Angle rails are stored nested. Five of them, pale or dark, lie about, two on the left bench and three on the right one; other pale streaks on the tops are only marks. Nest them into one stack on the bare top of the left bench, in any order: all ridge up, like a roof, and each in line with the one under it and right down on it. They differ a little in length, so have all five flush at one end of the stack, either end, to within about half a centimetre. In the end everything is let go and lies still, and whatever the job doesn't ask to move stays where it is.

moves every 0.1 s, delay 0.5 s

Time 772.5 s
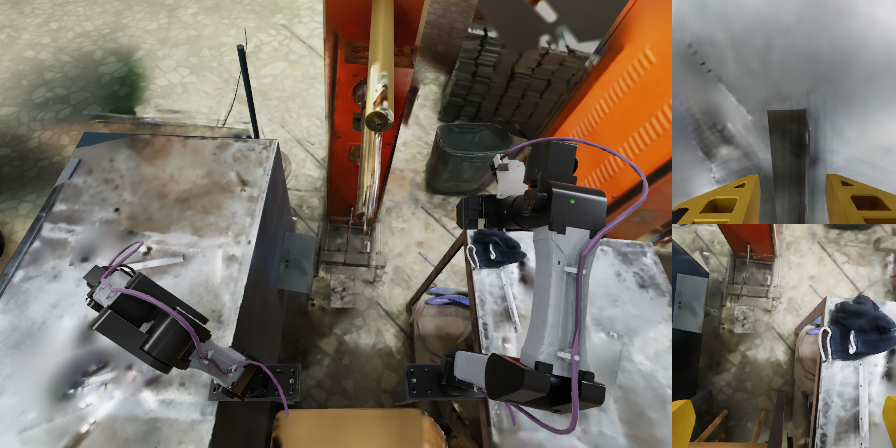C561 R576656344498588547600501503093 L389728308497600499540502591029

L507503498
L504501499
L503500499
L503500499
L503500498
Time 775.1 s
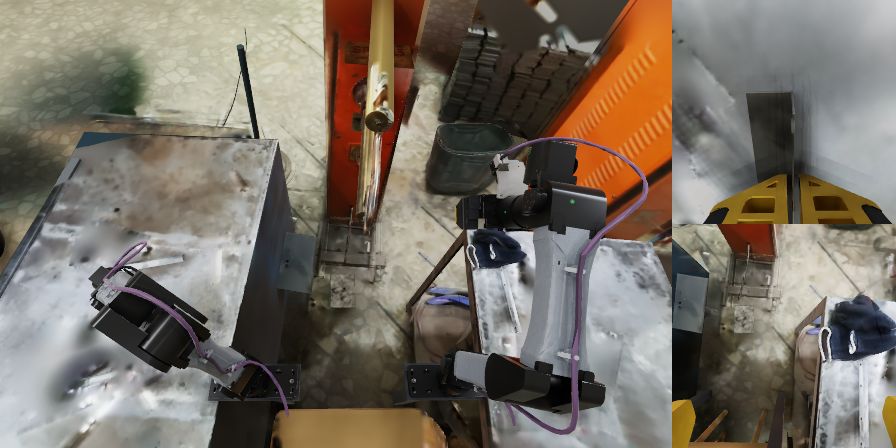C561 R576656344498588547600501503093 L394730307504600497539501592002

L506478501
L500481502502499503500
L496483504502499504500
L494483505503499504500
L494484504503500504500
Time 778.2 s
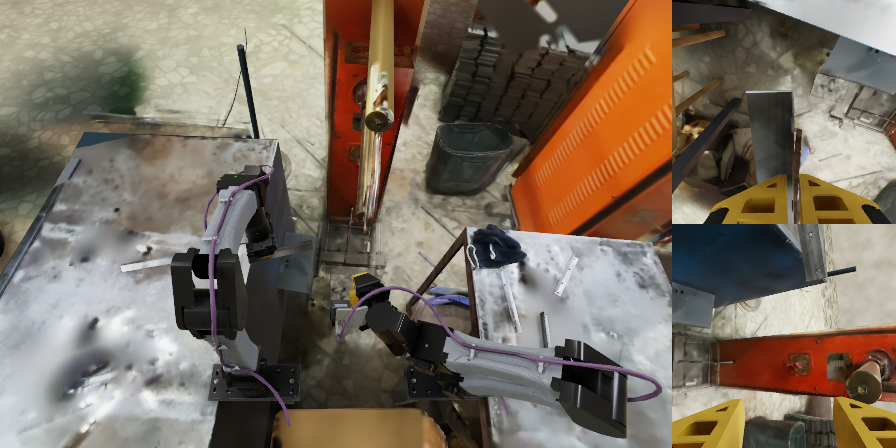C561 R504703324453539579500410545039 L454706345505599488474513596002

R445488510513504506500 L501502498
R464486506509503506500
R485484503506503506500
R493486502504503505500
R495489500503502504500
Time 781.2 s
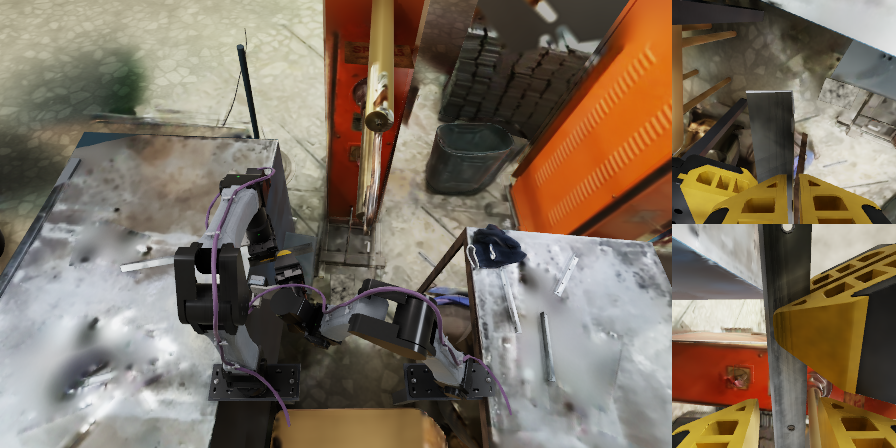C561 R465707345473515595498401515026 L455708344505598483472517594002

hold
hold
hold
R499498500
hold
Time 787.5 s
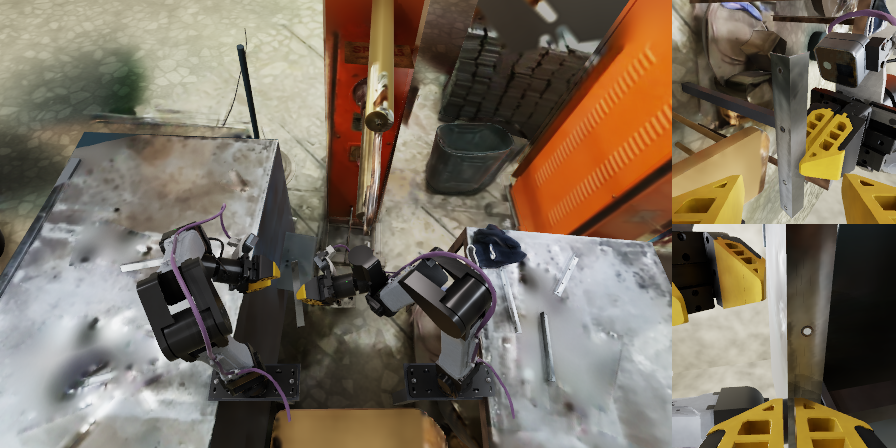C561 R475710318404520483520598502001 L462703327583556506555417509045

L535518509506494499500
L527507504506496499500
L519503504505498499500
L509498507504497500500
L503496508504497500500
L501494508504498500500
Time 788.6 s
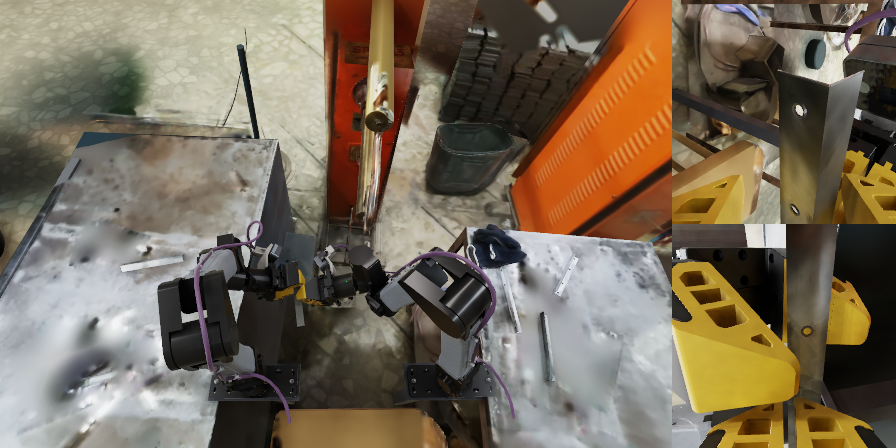C561 R475710318404520483520598502001 L476714327583555510553416512045

L501498502
L501501500
hold
L500502499
hold
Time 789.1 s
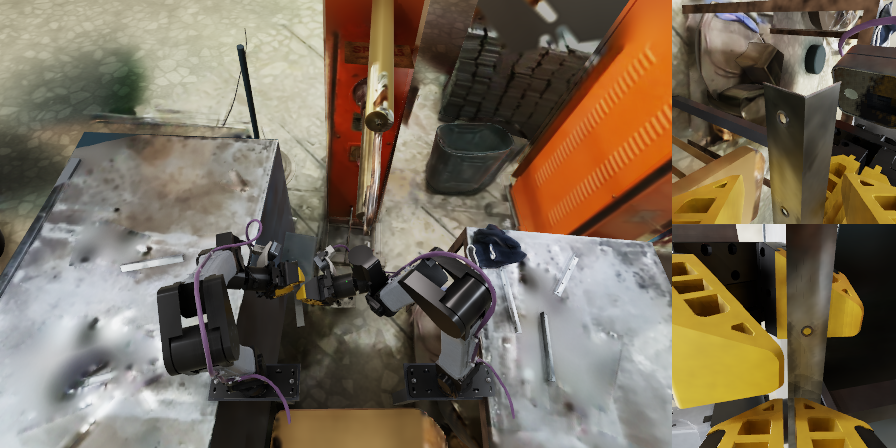C561 R475710318404520483520598502001 L476713328583555513554416510045

hold
hold
L500501499500500500460
L500501499500500500460
L500500499500500500476
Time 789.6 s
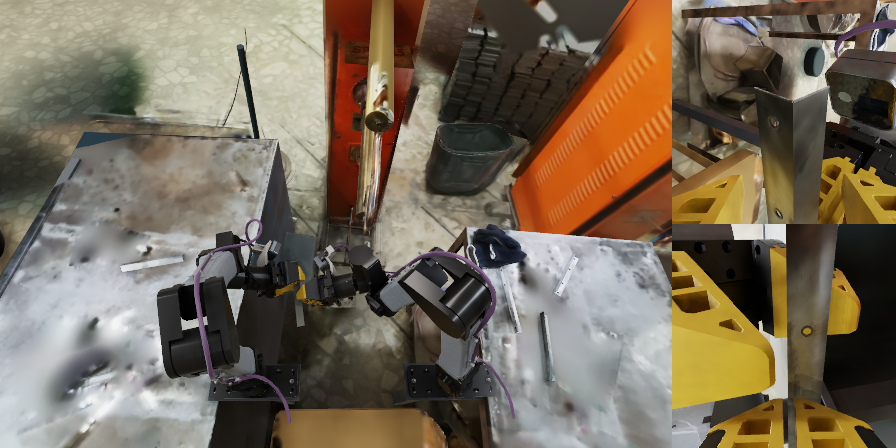C561 R475710318404520483520598502001 L476713329583554513553416510045

L500500500500500500476
L500500500500501500476
R501500501500500500535
R502500501500500500535
R513498502500500500522 L492495498
R524496504500499499500 L485490497
R552493501505503497500 L459486501492491505490
R574488493509506496500 L435484507486481509490
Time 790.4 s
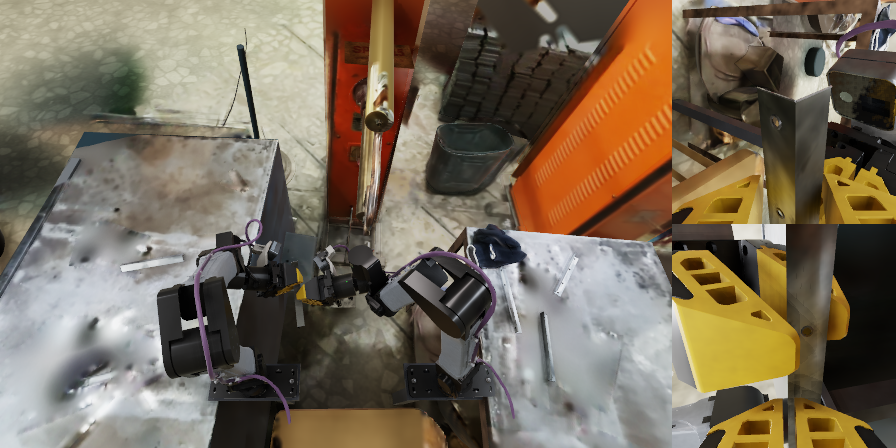C561 R475711318404520483520598502013 L476713329583555513554416510026

R584496480513510489500 L417491508474472515490
R581508472514513483500 L413501502463468518490
R576524464510513475500 L412509498455465518490
R575537462505515469500 L410512497452461518490
R578539468505517463500 L407512496452458519490
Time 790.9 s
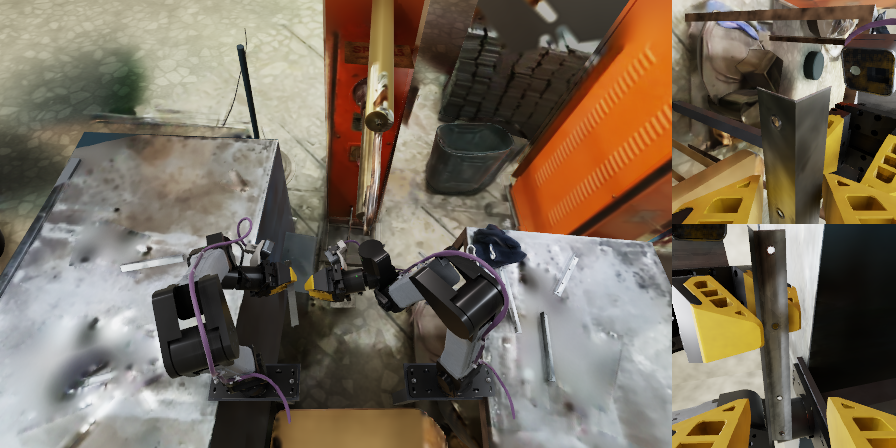C561 R488709323403524493523597503035 L466709331580556521554417516026

R582540468505517459500 L406511495452456521490
R587529479506519456500 L406508496456456521490
R590514491507521455500 L407506497460456521490
R591500497502517455500 L406505497465456522490
R590497496496513456500 L406505498469457523490
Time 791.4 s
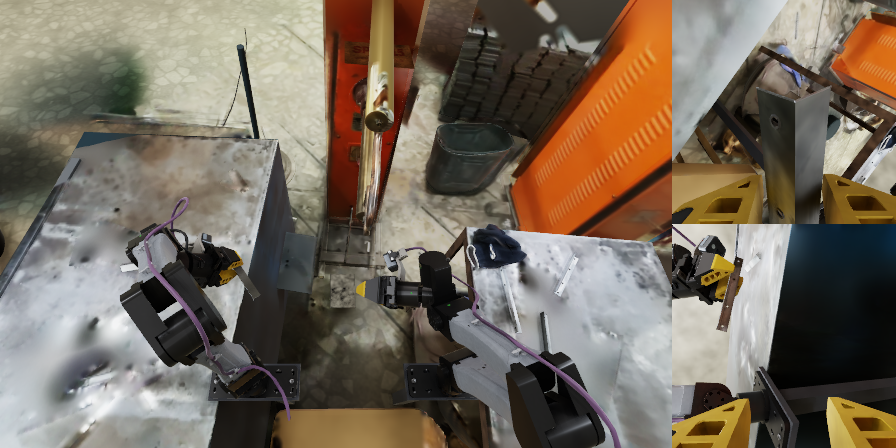C561 R518705320413542527547587518035 L430710338555580525549445568026

R587498488485506459500 L404508506477461524490
R584499482478500463500 L402511514484465524490
R580494476472492469500 L421524506487474518490
R578488472470486473500 L440535496487480512490
R583481480473485477500 L464532485488486507490
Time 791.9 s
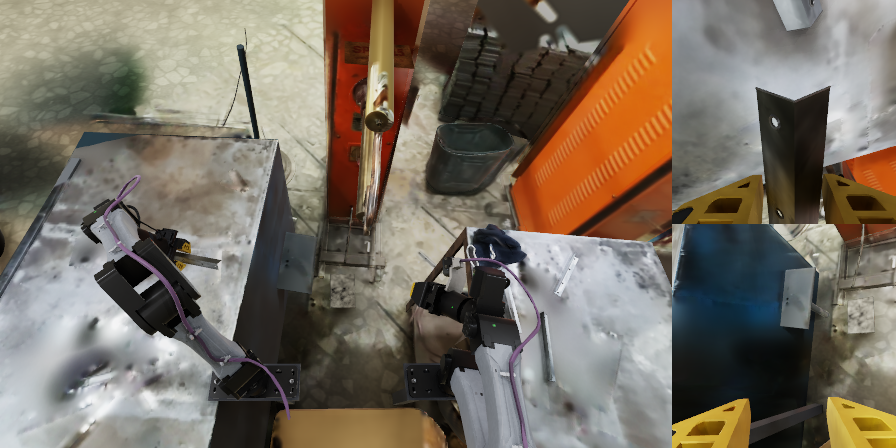C561 R556705324461570559588548501035 L395712345524596512514485598026

R589477488476485480500 L475523485490491506490
R572494491481487488500 L480509488493494507490
R552515489483490496500 L481503491495495507490
R517527484486492502500 L482502491495495507490
R500523486490494504500 L483502491495496507490
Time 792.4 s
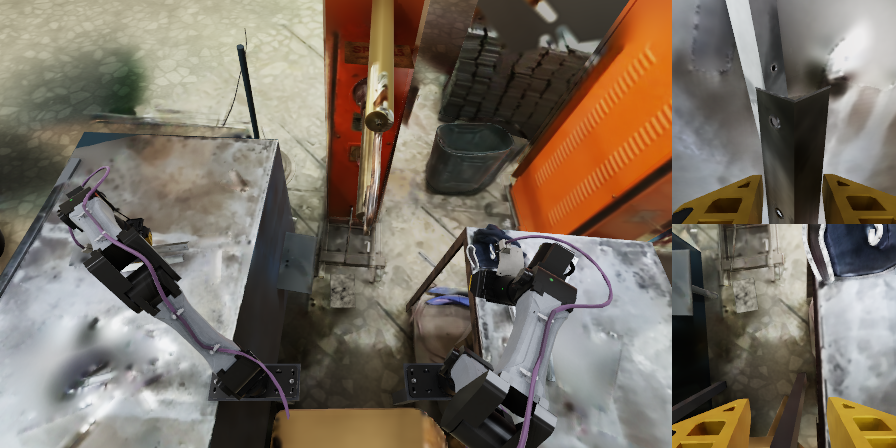C561 R594700322496593536599509489035 L370722351508600504488497599026

R494510490495496502500 L483502491495496507490
R492507492497497502500 L483502491495496507490
R492507492497498503500 L485502492496496506490
R491507493497498503500 L488502494497497504490
R492507493497499503500 L492501497498499503490
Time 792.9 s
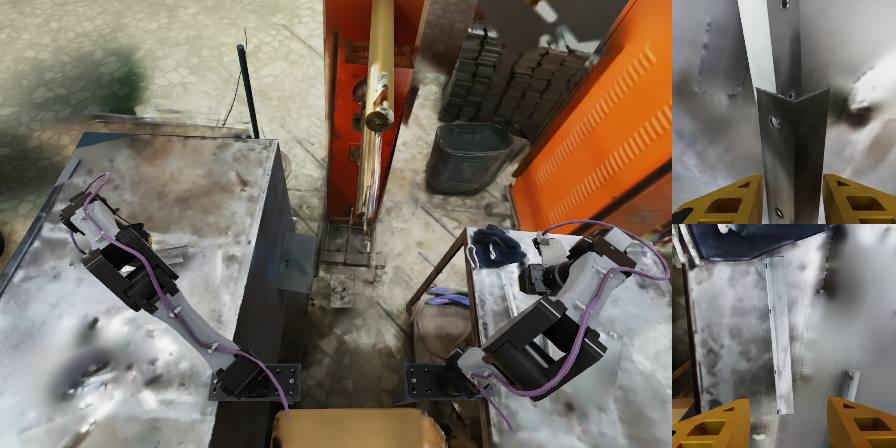C561 R616702321502598518600499497035 L370724350508600502486499599026

R492507493497499503500 L496500500
R493506494498499503500
R495503496
R497501498 L502500501
R498500498 L502500501
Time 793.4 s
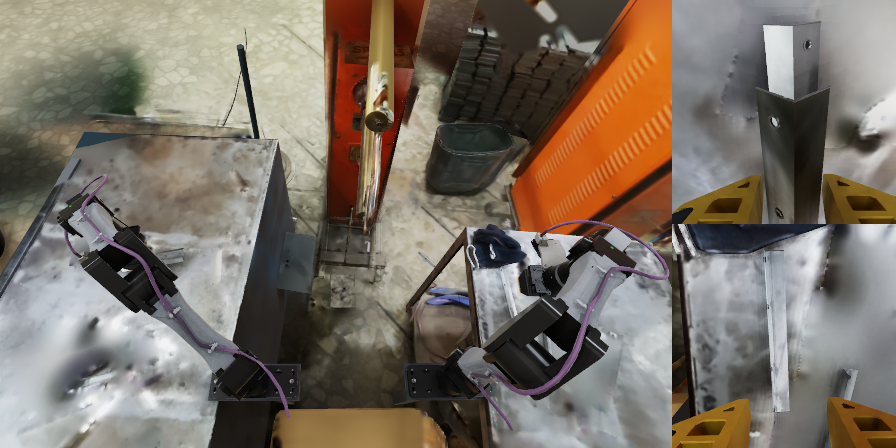C561 R616702321502598517600498499035 L366725347503600498482502598026

R498500498 L502500501
R498499499 L502500501
R498499499 L502500501
R498499500
R498499500
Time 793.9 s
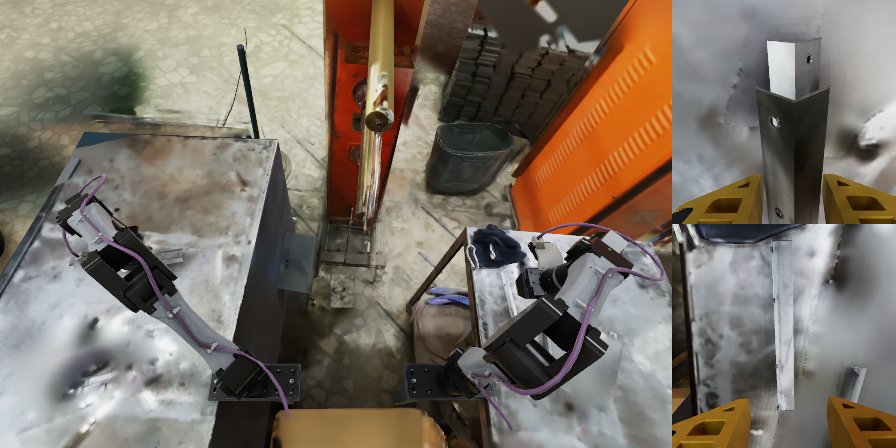C561 R615704320500599516600500500035 L365724347502600498482502598026

R498499500
R498499500
hold
hold
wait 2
R504515504498501497493 L497505501
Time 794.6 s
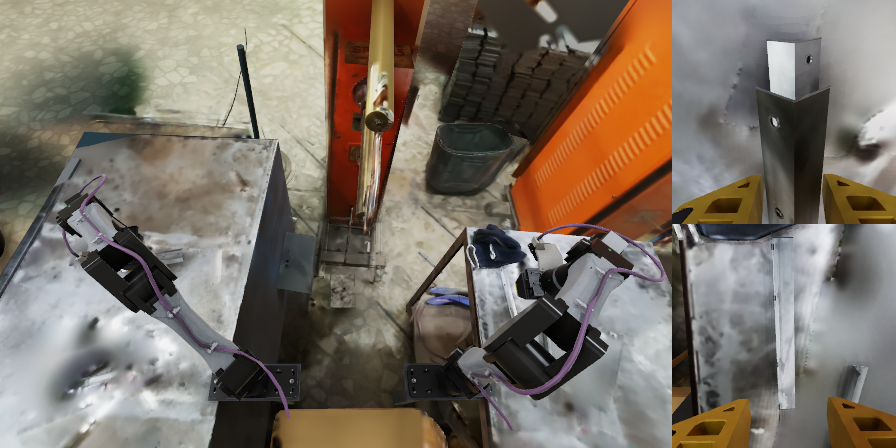C561 R615704320500599515600500500035 L365724347502600498482502598026

R509531507496502494493 L494510502502500500490
R506546506492502496500 L492515502
R505553506490502498500 L491516501
R505548505490502499500 L492516499501500499490
R505541503492502499500 L493515497
R506528503494502498500 L496511497
R505522502495501498500 L496507499
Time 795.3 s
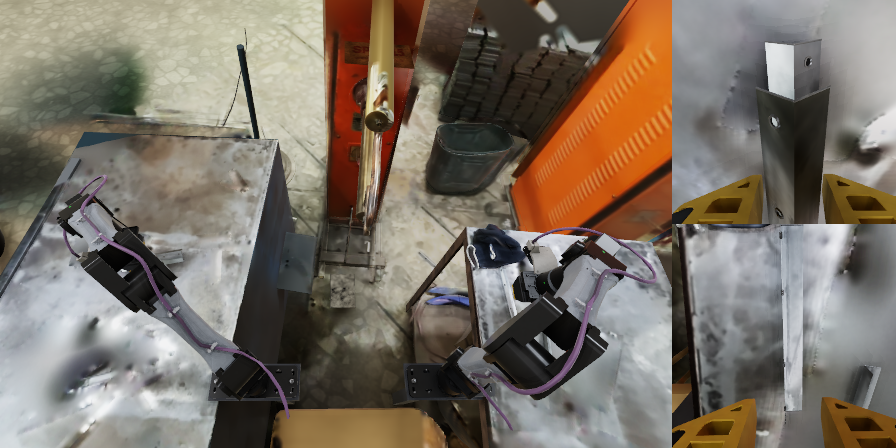C561 R613711319499599511600501501029 L364726348502600498482502598026

R505514503496501497500 L497503500
R505511502497501497500 L498503500
R505508501498502497500 L499503500
R505508500498502497500 L499503499
R505508500497502498500 L499503499
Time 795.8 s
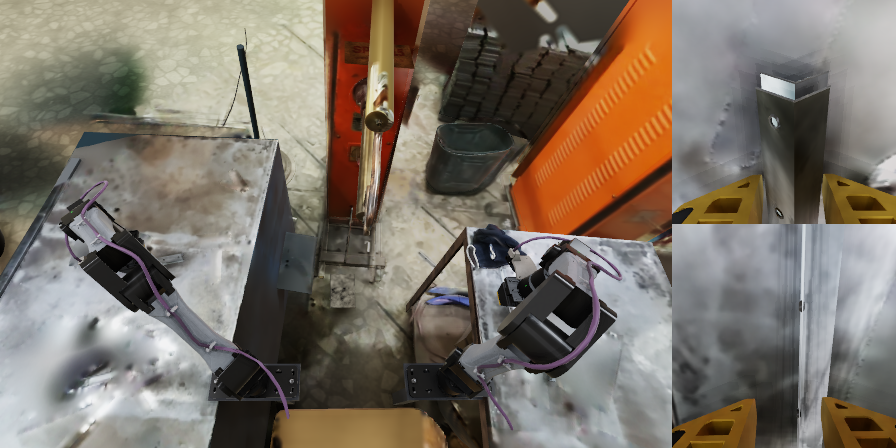C561 R611724319494600502600506501029 L363730347502600498481502598026

R505507500498502498500 L500503499
R504506501498502498500 L501503499
R503503501 L502502500
R502502501 L502502500
L502502500
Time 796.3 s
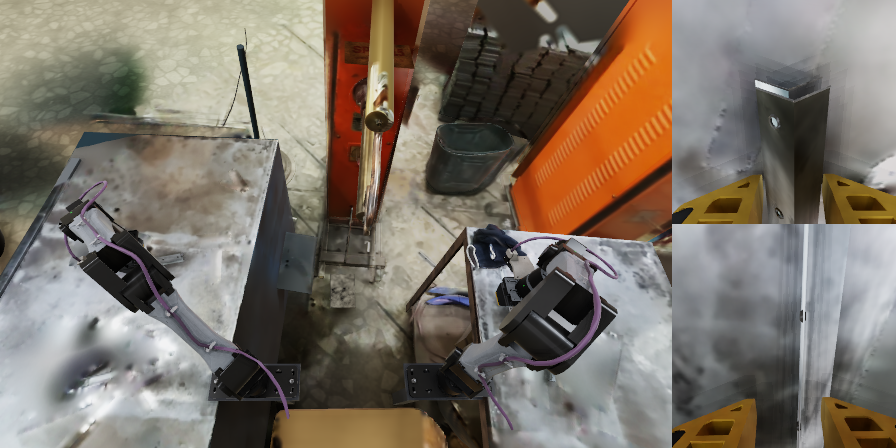C561 R611725319495600501600505501029 L362730348502600499482501598026

L502502500
L501502500
L501502499
L501502500
L501502500
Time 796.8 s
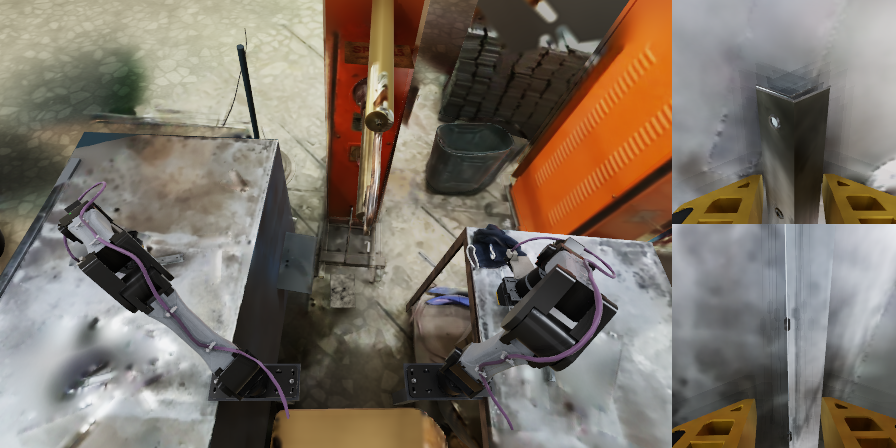C561 R613727320497600499600503499029 L362731347502600499482501598026

L501502500
L501502500
L501501500
L501501500
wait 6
R499500499500499500472 L501501500499500499522
R499499499500499500472 L501501500499500499522
R499499499500499500490 L501501500499500499519
R499500499
R500500499
R500499500
R500492500 L499492498
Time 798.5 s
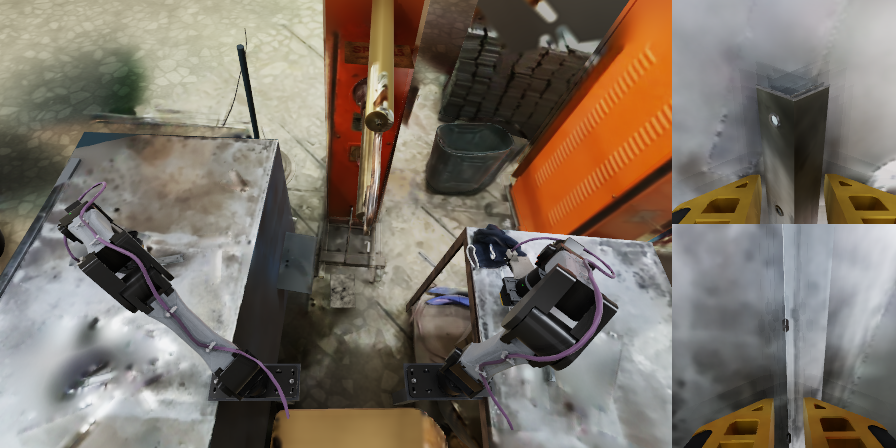C561 R613727320497600499600503499001 L362731347503600499482501598046

R500484500 L500484499
R498470499 L499470499
R496455500 L500455499
R493448501 L500447497
R488449500501500499500 L504447495
